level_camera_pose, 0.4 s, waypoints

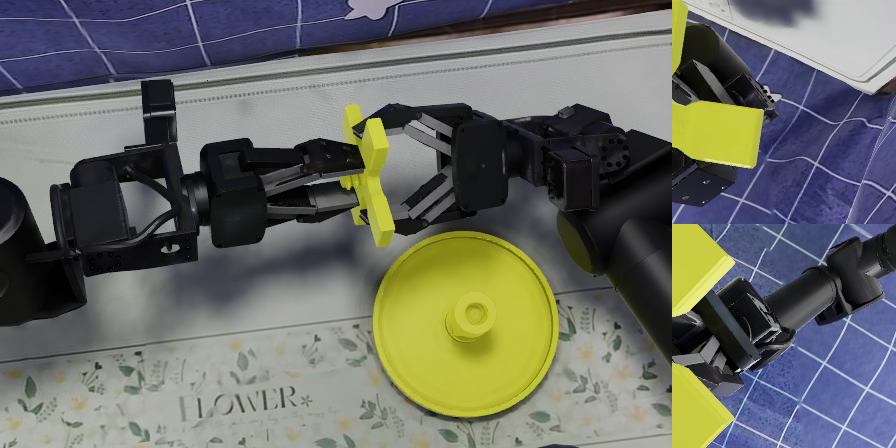R 26 871 222, -97 -16 -19, -9 -48 87, 69. L 7 866 218, 97 18 19, 8 -90 43, 39. Camera 1087, 0 98 20, 100 0 0
R507718306403484481491452587069 L502717305597518519508410543039

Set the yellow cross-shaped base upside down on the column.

R508718306403484480491451587065 L500716304597518519508410543046
